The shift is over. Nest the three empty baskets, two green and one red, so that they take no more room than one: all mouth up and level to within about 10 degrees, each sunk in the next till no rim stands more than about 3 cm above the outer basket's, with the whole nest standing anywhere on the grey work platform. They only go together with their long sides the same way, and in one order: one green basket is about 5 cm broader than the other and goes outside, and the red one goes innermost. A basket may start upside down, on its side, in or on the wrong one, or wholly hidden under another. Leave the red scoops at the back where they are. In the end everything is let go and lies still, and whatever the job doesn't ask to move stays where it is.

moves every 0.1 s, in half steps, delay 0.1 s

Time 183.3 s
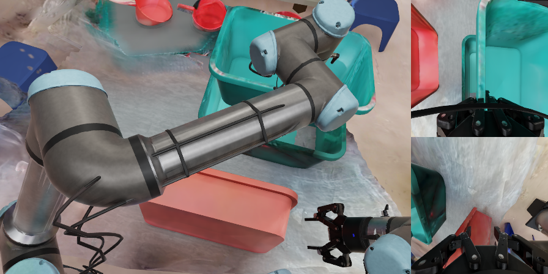C556 R584692305457586526503530405062 L573661391505597522525477594007

L498544501
L498546501
L498546501
L498546501
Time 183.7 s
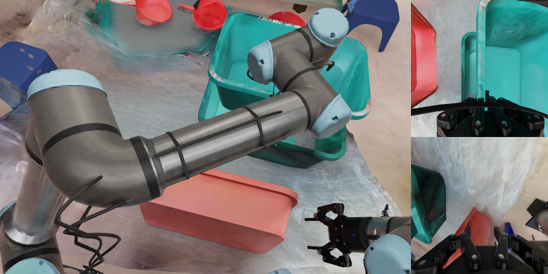C556 R584692305457586526503530405062 L573667391505597522525477594007

L498546501
L498546501
L498546501
L498548499
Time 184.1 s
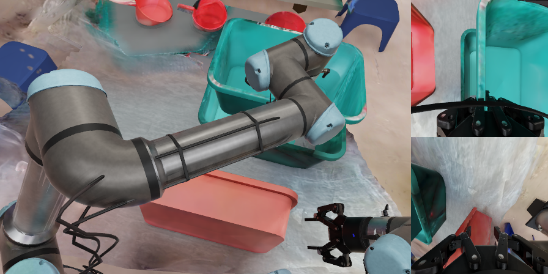C556 R584692305457586526503530405062 L573672391506597523524477594007

L498548499
L498550501
L500550500
L500552500
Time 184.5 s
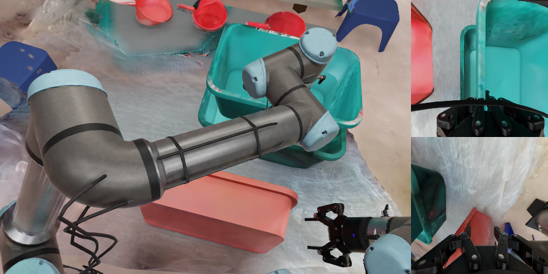C556 R584692305457586526503530405062 L573678391506597523524477594007

L500552500
L500552500
L500552500
L500552500
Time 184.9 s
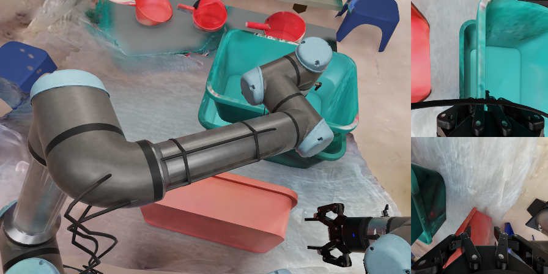C556 R584692305457586526503530405062 L573683391506597523524477594007

L500552500
L498552499
L498550499
L498550499
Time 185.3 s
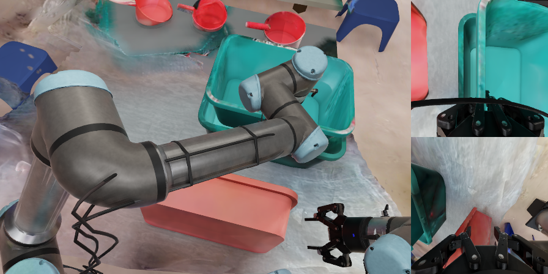C556 R584692305457586526503530405062 L573689391506597523524477594007

L500550500
L500550500
L500550500
L500544500
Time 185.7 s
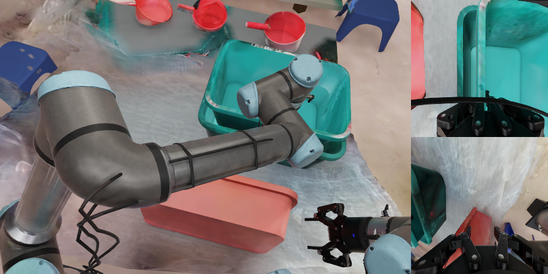C556 R584692305457586526503530405062 L573695391506597523524477594007

L499540498
L499534498
L498530499
L498522499502500499537
